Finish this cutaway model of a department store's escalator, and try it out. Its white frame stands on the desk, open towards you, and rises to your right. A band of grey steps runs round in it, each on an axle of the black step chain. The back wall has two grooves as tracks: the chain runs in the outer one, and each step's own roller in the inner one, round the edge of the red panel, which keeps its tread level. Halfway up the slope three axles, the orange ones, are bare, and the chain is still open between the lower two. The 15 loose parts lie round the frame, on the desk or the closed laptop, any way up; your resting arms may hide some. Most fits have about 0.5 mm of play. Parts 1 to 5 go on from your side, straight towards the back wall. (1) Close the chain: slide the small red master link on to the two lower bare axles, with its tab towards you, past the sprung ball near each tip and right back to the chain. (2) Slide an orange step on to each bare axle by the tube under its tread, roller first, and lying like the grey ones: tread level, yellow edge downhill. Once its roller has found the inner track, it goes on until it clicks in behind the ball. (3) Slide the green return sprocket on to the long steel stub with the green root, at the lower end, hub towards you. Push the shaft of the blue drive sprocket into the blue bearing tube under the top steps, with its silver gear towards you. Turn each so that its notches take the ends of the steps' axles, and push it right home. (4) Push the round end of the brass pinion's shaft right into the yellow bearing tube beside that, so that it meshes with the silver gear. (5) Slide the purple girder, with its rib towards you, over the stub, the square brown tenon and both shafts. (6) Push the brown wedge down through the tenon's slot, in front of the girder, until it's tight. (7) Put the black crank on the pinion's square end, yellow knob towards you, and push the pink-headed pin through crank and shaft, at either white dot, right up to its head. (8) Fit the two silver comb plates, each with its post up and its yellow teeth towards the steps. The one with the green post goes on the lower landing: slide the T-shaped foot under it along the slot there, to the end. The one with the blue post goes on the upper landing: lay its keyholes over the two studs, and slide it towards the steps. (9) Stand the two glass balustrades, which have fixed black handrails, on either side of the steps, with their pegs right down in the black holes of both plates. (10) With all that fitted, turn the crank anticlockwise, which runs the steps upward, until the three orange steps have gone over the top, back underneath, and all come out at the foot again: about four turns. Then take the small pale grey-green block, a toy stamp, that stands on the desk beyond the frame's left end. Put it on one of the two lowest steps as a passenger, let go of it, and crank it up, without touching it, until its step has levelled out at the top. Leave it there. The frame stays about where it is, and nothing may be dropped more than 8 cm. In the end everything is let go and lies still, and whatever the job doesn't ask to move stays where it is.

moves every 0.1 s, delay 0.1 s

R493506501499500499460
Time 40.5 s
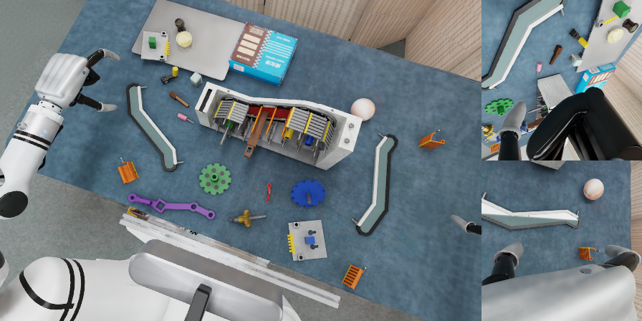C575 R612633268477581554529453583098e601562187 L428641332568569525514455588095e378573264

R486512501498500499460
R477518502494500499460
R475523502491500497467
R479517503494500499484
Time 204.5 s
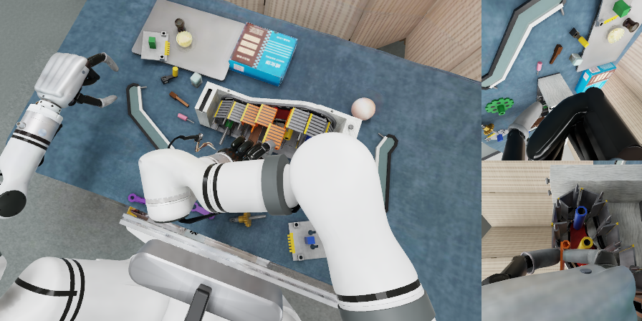C575 R519645298585499552501600500001e524568263 L428641332568569524514455588053e373577247

R502500504
R500500500
R500500500
hold
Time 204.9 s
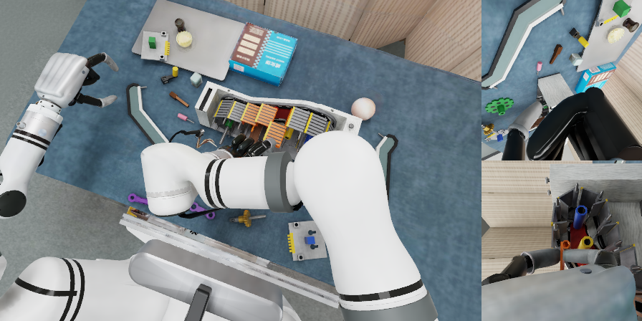C575 R519645299585500552501600499001e524568263 L428641332568569524514455588053e373577247

hold
hold
R501500502
R501500503
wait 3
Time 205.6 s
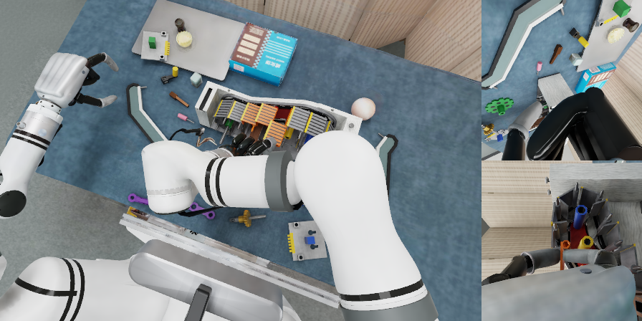C575 R520645299586500552501600499001e524568263 L428641332568569524514455588053e373577247

hold
R499500498
R498500496
R498500497501500499500
R499499498503499498500
hold
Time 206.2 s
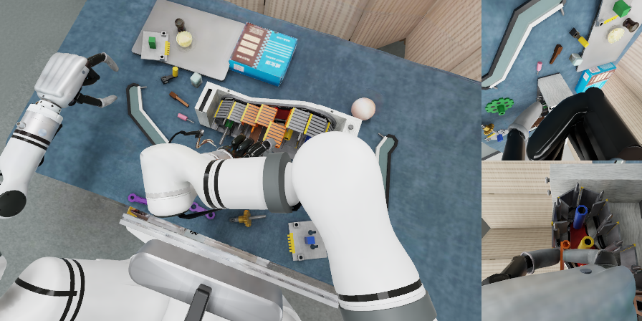C575 R519645298586499551501600501001e524568263 L428641332568569524514455588053e373577247

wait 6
R501499502
R501499503
R502499504
R502500504
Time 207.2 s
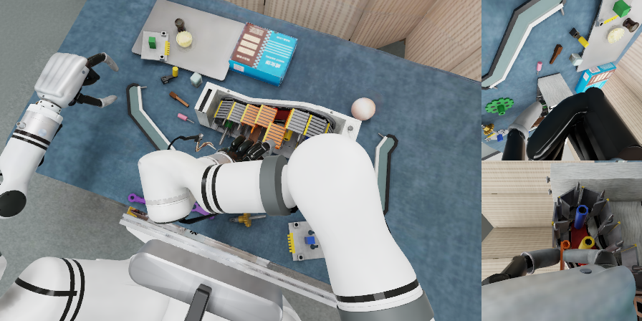C575 R519645298585498552502600501001e523568263 L428641332568569524514455588053e373577247

R502500504
R500500500
R500500500
hold
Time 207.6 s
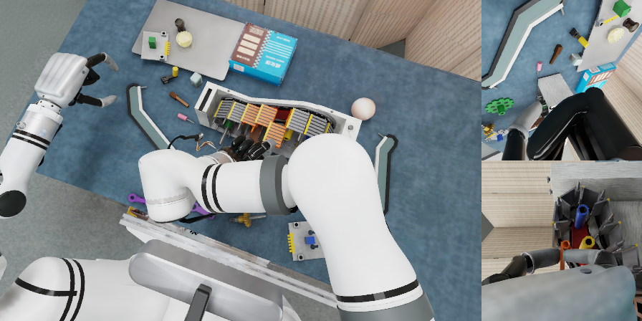C575 R519645298585498552502600502001e523568263 L428641332568569524514455588053e373577247

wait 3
R501500502
R501501503
R502500503
R500500500
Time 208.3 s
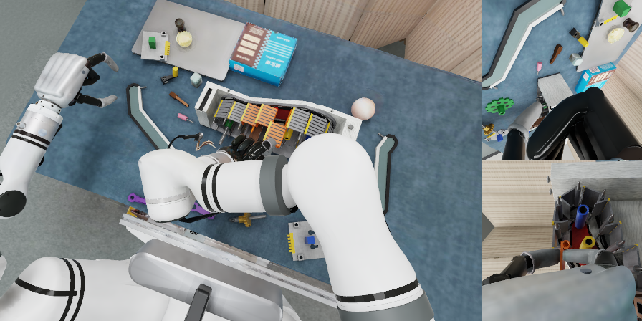C575 R519645299585497552502600502001e523568263 L428641332568569524514455588053e373577247

R500500500
hold
hold
R500500499
R499500498
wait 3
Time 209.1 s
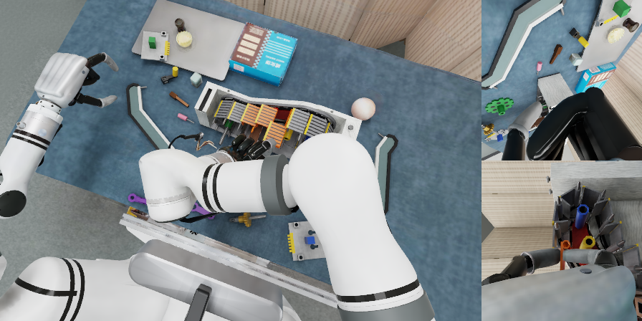C575 R519645299585497552502600502001e524568263 L428641332568569524514455588053e373577247

hold
R500501500
R500502500
R501503500500500501500
R501504500500500502500
R501504500
R500504500
R500504499
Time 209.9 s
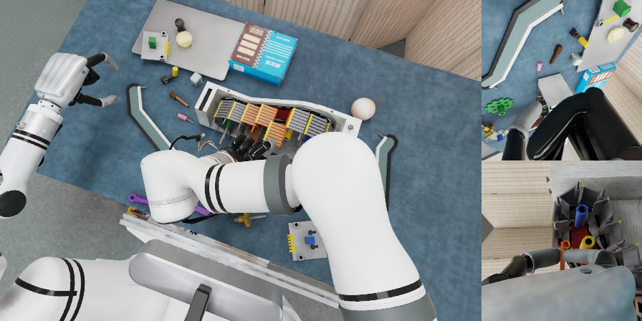C575 R519645299585498552501600502001e524568263 L428641332568569524514455588053e373577247

R500503499
R500503500
R500503500
R500503500
R500503499
R500503499
R500503499
R500503499501501500500
R500502499502501499500
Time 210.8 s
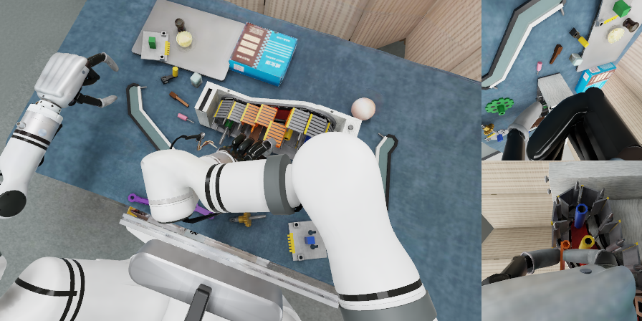C575 R519645299586498552500600503001e524568263 L428641332568569524514455588053e373577247

R500502499503501498500
R500501500504501498500
hold
hold
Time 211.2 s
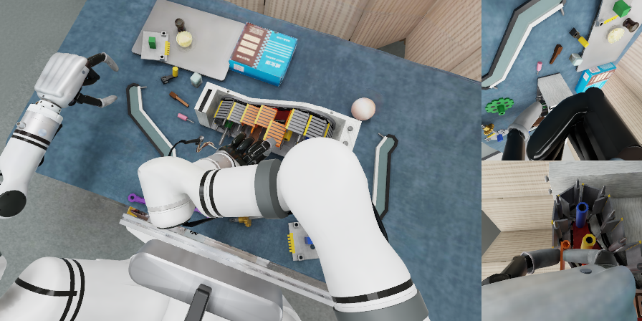C575 R519646299586494551503600508001e522569262 L428641332568569524514455588053e373577247

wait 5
R501501501
R502502504498500501500
R503501506
R503501507
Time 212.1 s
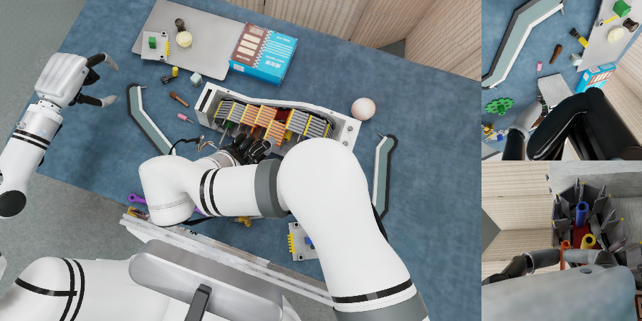C575 R520646301586494551503600507001e522569263 L428641332568569524514455588053e373577247

R502501504
R502501504
R502501506
R502501505
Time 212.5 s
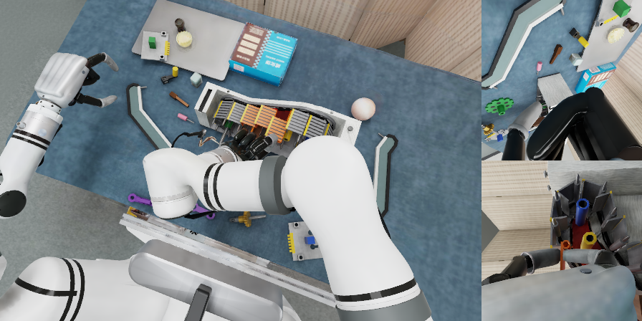C575 R521646303586495551502600506001e523569263 L428641332568569524514455588053e373577247

R502501505
R503501507
R503501506
R500500500
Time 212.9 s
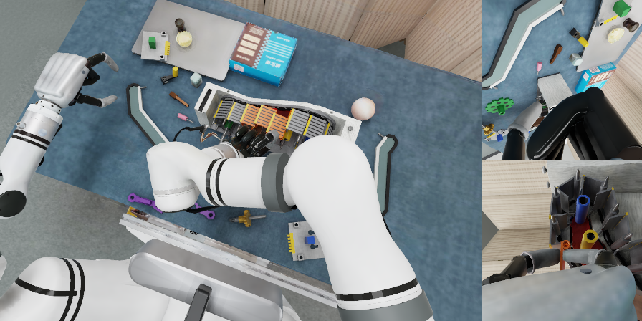C575 R521646304586495551502600506001e524569263 L428641332568569524514455588054e373577247

R500500500
hold
hold
R501501503
R502501505
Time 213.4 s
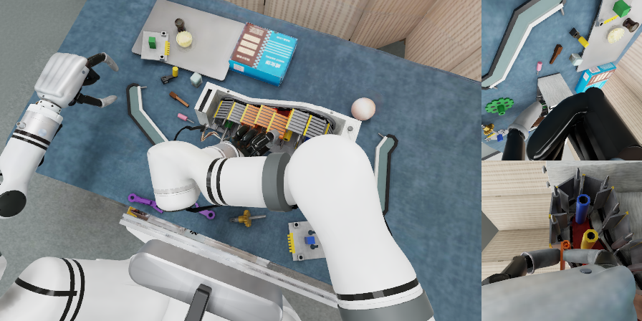C575 R521646304586495551502600506001e524569263 L428641332568569524514455588054e373577247

R502501506
R500500500
R500500500
hold
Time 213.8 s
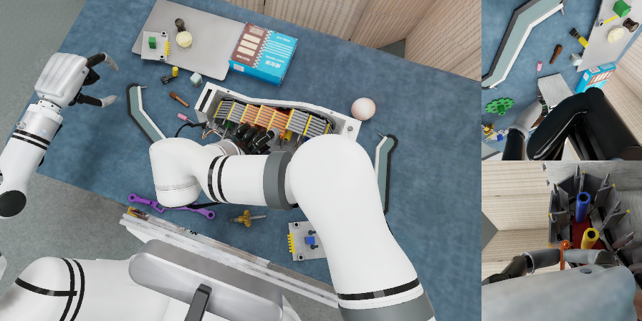C575 R522646305586495551502600506001e524569263 L428641332568569524514455588054e373577247

hold
hold
R501501502
R502501503
R502500504
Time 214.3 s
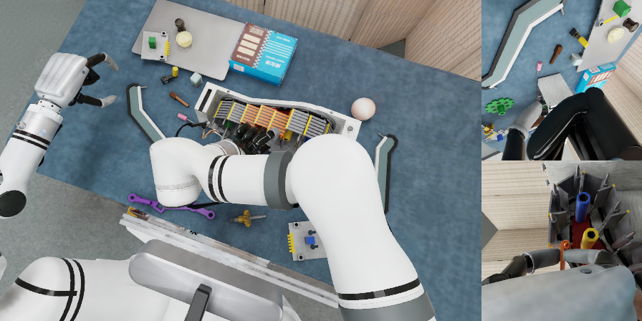C575 R522646306586495551502600506001e525569263 L428641332568569524514455588054e373577247

R502500504
R502500504
R502500504
R502500503
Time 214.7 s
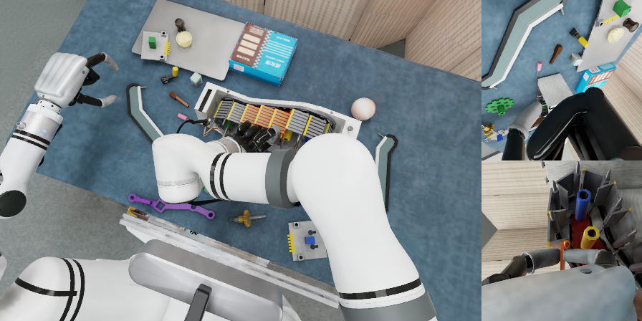C575 R522646307586495551502600506001e525569263 L428641332568569524514455588054e373577247

R501500503
R501500503
R501500503
R502500504
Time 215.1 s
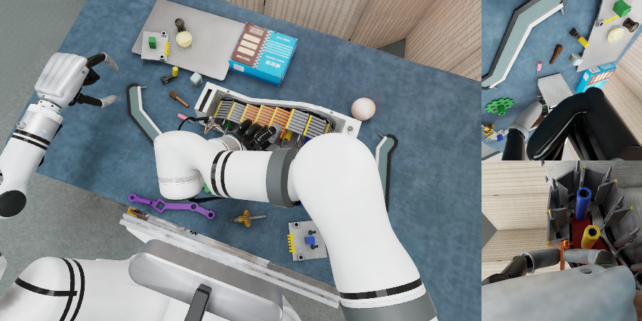C575 R523646308586495551502600506001e525569263 L428641332568569524514455588054e373577247

R502500504
R501500503
hold
R500500500
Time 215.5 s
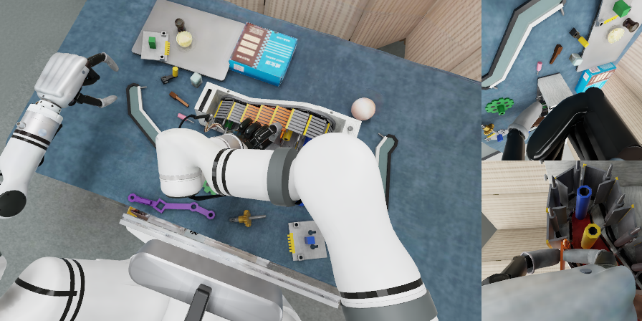C575 R523646308586495551502600506001e525569263 L428641332568569524514455588054e373577247

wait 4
R500500501500500500522
R500500501500500500522
R500500500500500500513
R500500500500500500505
hold
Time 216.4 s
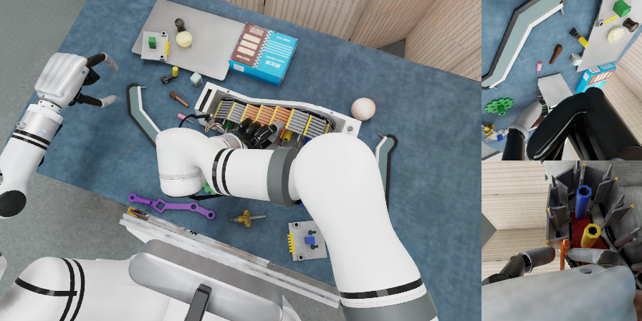C575 R523646308586495551502600506015e525569263 L428641332568569524514455588054e373578247

hold
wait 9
R494503493 L506505494500500500477
R489505485 L512510489499501500477
R488498484 L520514482495504500491
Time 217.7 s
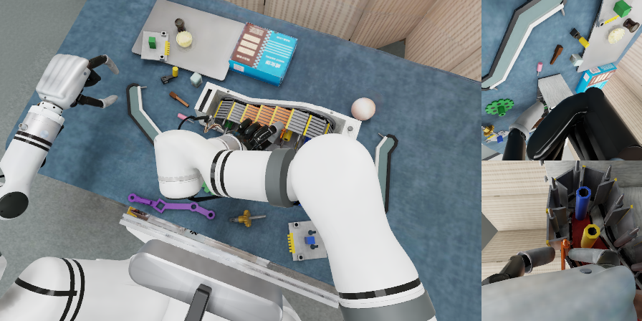C575 R522647306586495550502600507016e524569263 L430643330568569524514456588034e374579247

R492489488 L523516479493507500500
R495487492500500501500 L521515482494507500500
R502480500 L520514482494507500500
R508471507500501501500 L523516479492507500500
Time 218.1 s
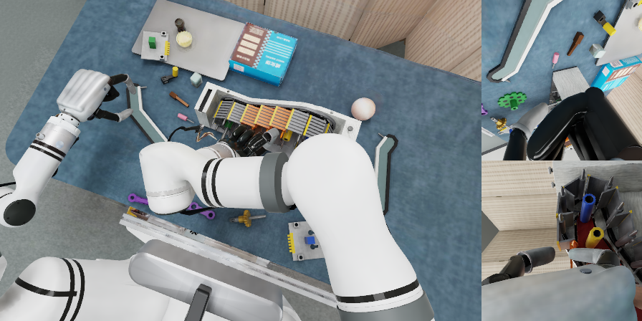C575 R520641303586496551501600506016e524566263 L438649323570571511522463590034e374580248

R512466510501502501500 L525518477491508501500
R507480504 L516510487495505500500
R509482504501502503500 L516510487495505500500
R512477505502502505500 L520515482493507500500
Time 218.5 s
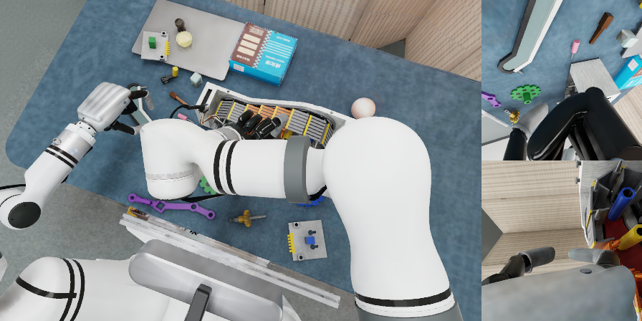C575 R523631306587497549499600507016e530559264 L446654316570571499530472591034e375580251

R516470508503503505500 L525518477491509500500
R510482503501502503500 L515511486495505500500
R510489500502504505500 L516510486495505500500
R513490498503505509500 L520515482493507500500
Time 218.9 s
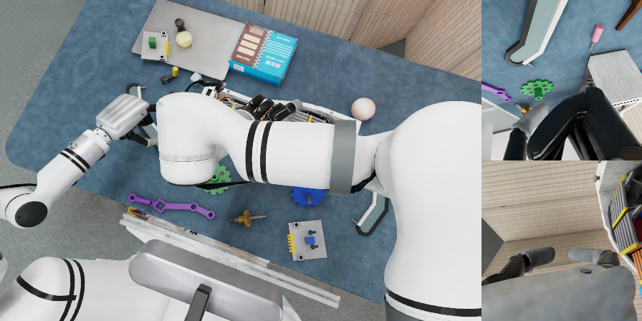C575 R528623309589501546493599511016e538553264 L454660310569571486538480590034e376582254

R517486500505506510500 L525518477491508500500
R510492500503504506500 L515511486495505501500
R508495499503504506500 L515510486495505500500
R511495497504505509500 L521514482493506500500
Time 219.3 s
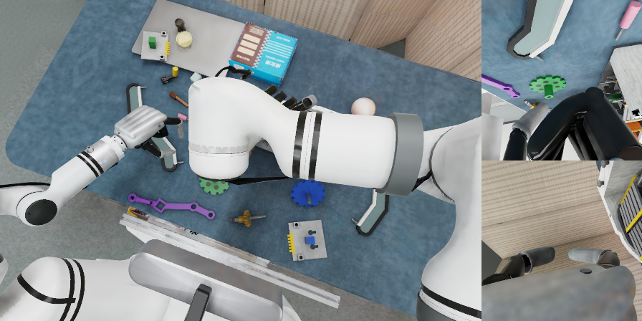C575 R533619309592509539483597518016e547549263 L461665303567569474546488588034e378584258

R515492498505506509500 L525518477491508501500
R509495499503503506500 L515511486495505500500
R508496498504503506500 L514511487496504500500
R511496496505505509500 L519516482495505500500
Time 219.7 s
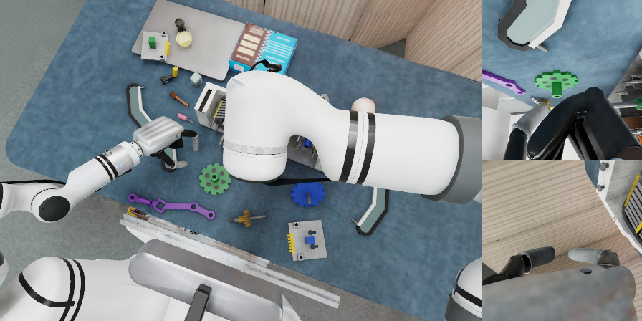C575 R538616309593517534474593525016e556547260 L469671297565567463553495585034e381588261

R514494497505506509500 L523516479494506500500
R516495496506507512500 L512509489497503500500
R518495495507508514500 L504502497
R521495494508509514500
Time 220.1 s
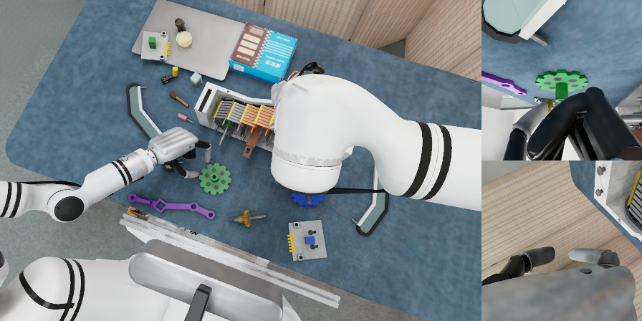C575 R545614308592530526462585536016e568546255 L475674292563564456557499582034e383591263

R520495494508509514500
R520496494508509515500
R519497494508509515500
R519498493508509514500
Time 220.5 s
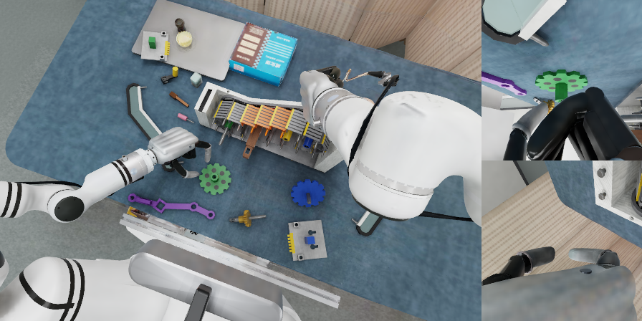C575 R553613306586547518451571551016e583546244 L475674292563564456557499582034e383591263

R519498493508509514500
R519498493508509514500
R519498493509509515500
R518499492509509515500
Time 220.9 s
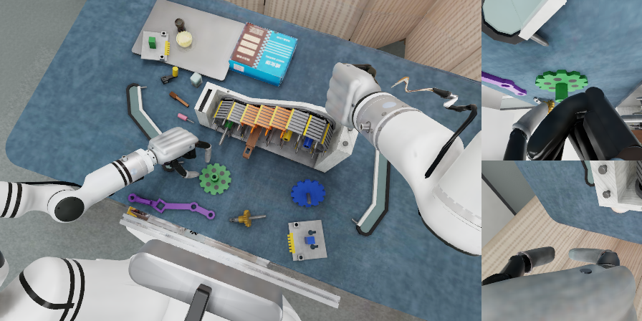C575 R561612304576563513445553565016e594550230 L475674292563564456557499582034e383591263

R519500492508509514500
R518500492508508514500
R518500492508509515500e512523458
R517500492508509515500e508526459
